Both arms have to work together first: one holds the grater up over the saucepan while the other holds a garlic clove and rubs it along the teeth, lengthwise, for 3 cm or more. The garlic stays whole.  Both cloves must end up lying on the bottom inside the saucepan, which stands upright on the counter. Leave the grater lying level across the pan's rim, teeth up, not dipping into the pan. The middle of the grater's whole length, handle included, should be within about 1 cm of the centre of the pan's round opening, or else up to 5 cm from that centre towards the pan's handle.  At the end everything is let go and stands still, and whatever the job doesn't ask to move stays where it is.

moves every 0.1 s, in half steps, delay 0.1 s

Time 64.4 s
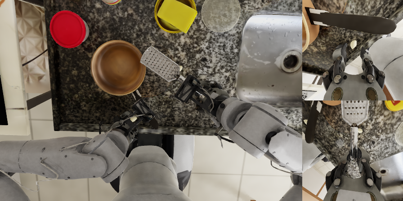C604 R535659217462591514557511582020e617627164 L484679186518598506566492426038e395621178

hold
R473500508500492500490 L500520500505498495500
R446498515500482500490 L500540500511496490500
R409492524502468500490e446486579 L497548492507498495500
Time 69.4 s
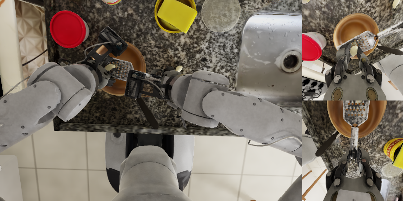C604 R504658225459591499522511597020e600600193 L471662236522596515576493436017e393595186

L504502499
Re498486502 L490504502
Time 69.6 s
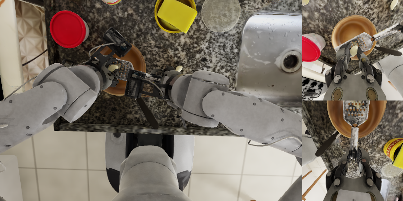C604 R504658225459591499522511597020e600600193 L473662236522597515576493436017e394594187

Re498486502 L473506506
L463508508e484486486
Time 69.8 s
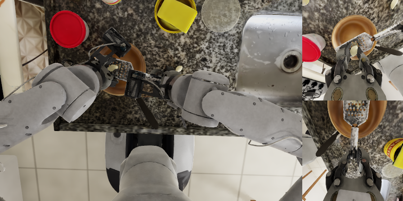C604 R504658225458591499522511597020e600599193 L472662236522596515576493435017e393594187

L457510509e481484483
L455506511
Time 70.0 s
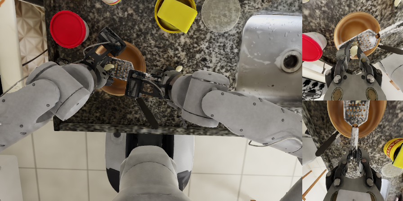C604 R504658225459591499522511597020e600598193 L469663236522596515576493435017e391593185

L465504510
L475504508
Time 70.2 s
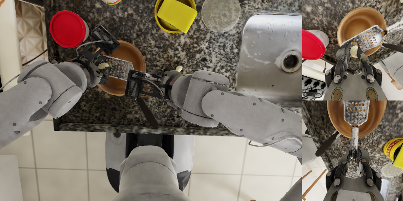C604 R504658225459591499521511597020e600598193 L465664237522597515576493435017e390592184

L481488505
L483470505
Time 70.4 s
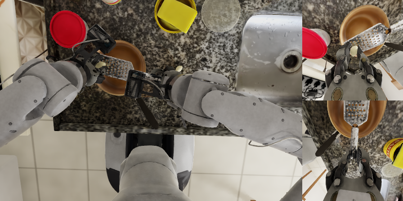C604 R504658225459591499521511597020e600598193 L463664238522597515576493435017e389592183

R505506469497490496490 L491474506
R509510440497478494490 L497488505
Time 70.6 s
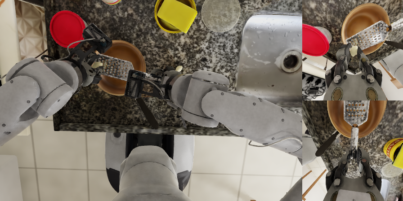C604 R504658225459591499521511597020e600598193 L461662238521597514576493436017e388591182

R515504401498474500490 L511526492500510502490e508496511
R518494380501478508490 L526552484499520504490e517504520
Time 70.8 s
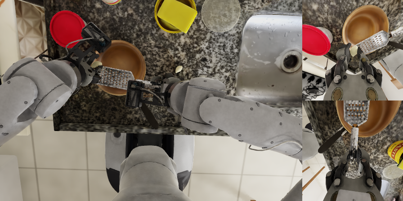C604 R505658217460592494512512599020e602598192 L461661238522596515575493435017e388591182

R520496380502480510490 L530578473499526506490
R519500390501484506490 L530588475499526506490
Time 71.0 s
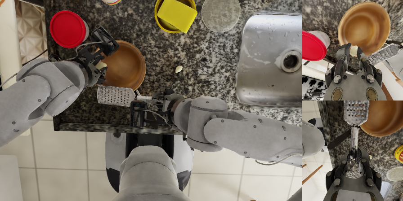C604 R507658204458590491504511599020e607599188 L464667237521597513570495429017e390591184

R515502415500488502490 L524592472499522506490
R510502434500490502490 L521588477501520504490
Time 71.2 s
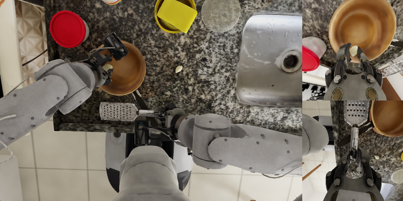C604 R509658194457590489498511599020e610599185 L467676235520597512563496423017e393594186

R505502467e510514488 L509568482499514504490
R504502487e505512493 L504548489499508504490
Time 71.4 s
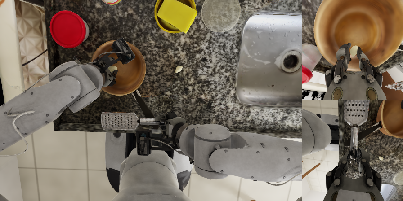C604 R509658189457589488495510599020e612600184 L469683233520597511558497419017e395597188

L502522498
L501510496e500514498
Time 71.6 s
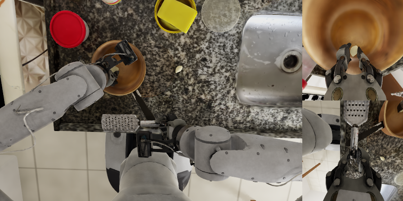C604 R510658188457589488494511599020e612601183 L469687232519598511557498418017e396598189

Le497512496
hold
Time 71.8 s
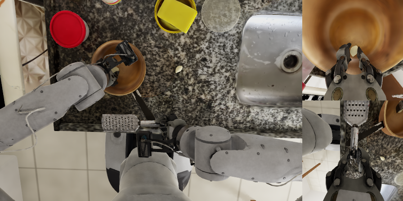C604 R510658188457589488494511599020e612601183 L470688232519598511556498417017e396599189

hold
hold
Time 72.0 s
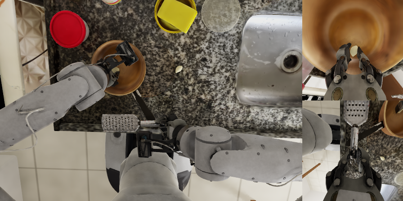C604 R510658188457589488495511599020e613601183 L470688232519598511556498417017e396600188

hold
L498500500500500500522
L500500500500500500522
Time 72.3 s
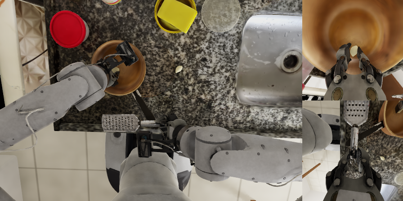C604 R510658188457589488495511599020e613601183 L470688232519598511556498417019e396600188

L500500500500500500517
hold
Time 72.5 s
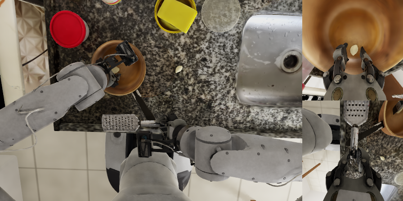C604 R510658188457589488495511599020e613601183 L470688232519598511556498417036e396600188

L514468502
L529436502
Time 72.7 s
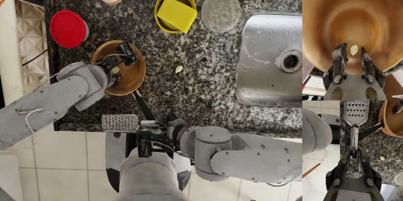C604 R510658188457589488495511599020e613601183 L470687231518598510557498418038e396600189

L574414509498502498500
L603414510496502501500
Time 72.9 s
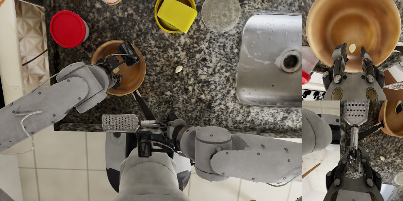C604 R510658188457589488495511599020e613601183 L473681231518598509557497418038e398598191

L629434510496500503500
L639458509497498507500
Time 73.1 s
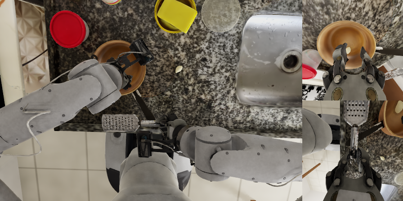C604 R510658188457589488495511599020e613601183 L484673232517598507557496418038e406596196

L644488500496496511500
L643506498498494510500
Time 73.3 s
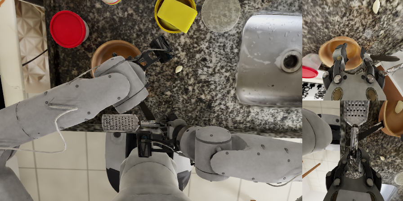C604 R510658188457589488495511599020e613601183 L498670233514599506559497419038e418595202

L627528494498494512500
L611540495498496514500e645500508
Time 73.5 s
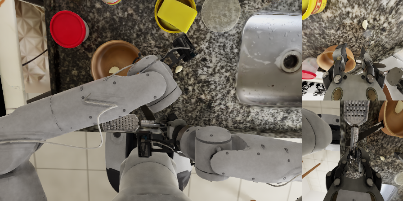C604 R510658188457589488495511599020e613601183 L512671233510599506561498421038e433596206

L574548496498496512500e611498497
L547544501502496510500
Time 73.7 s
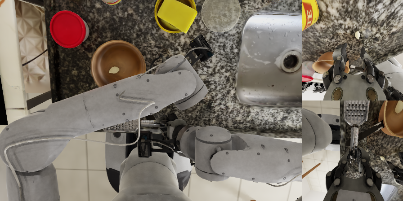C604 R510658188457589488495511599020e613601183 L522675232506600504562500422038e446597206

L517526503501498506500
L508510497
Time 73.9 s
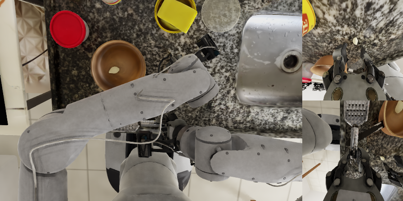C604 R510658188457589488495511599020e613601183 L525679233503600505563502423038e453597206

hold
hold
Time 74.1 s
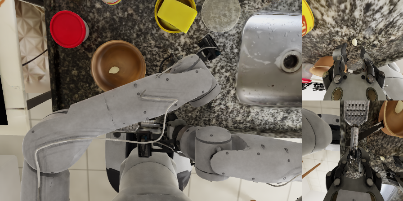C604 R510658188457589488495511599020e613601183 L526680233502600505563502423038e454597205

hold
L500522498
L500544498
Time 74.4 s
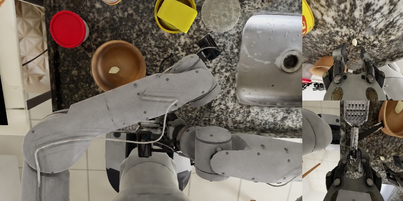C604 R510658188457589488495511599020e613601183 L526680233502600505563502423038e454598205

L497550496
L499542496
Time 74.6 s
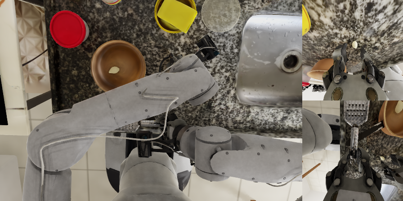C604 R510658188457589488495511599020e613601183 L526685232502600505563502423038e455600205

L500530498
L500522498e510496498
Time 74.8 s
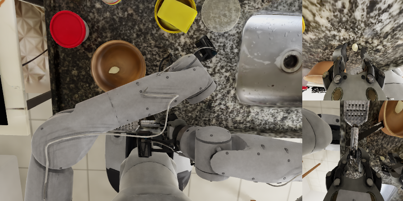C604 R510658188457589488495511599020e613601183 L526688232502600505563502423038e456602204

L500512500500500500469e508488501
L499502504502500502469
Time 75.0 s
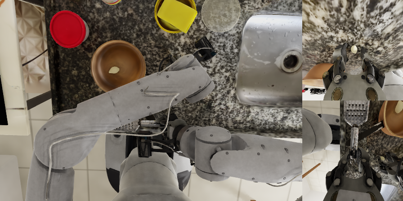C604 R510658188457589488495511599020e613601183 L526690232503600504563501423038e456602204

L501498504502500500481
hold
